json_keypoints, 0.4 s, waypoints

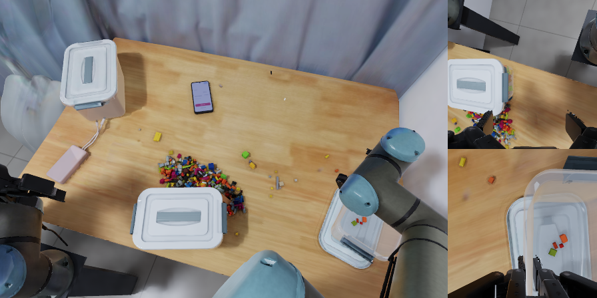R 441 -477 119, -3 -8 -100, -35 -93 8, 12. L 175 260 303, 11 -38 -92, -26 88 -39, 88. Camera 100 -175 897, 46 13 -88, 27 -96 0
{"right": {"points": [445.1, -467.6, 238.6, 447.0, -462.1, 117.7, 436.0, -491.7, 120.3]}, "left": {"points": [162.4, 305.5, 413.3, 161.4, 307.4, 281.9, 189.4, 212.5, 324.3]}}

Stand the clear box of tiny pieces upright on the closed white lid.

{"right": {"points": [445.1, -466.9, 264.3, 445.1, -466.9, 143.9, 438.1, -485.6, 145.6]}, "left": {"points": [162.3, 305.7, 413.3, 161.4, 307.3, 281.8, 189.3, 212.6, 324.4]}}
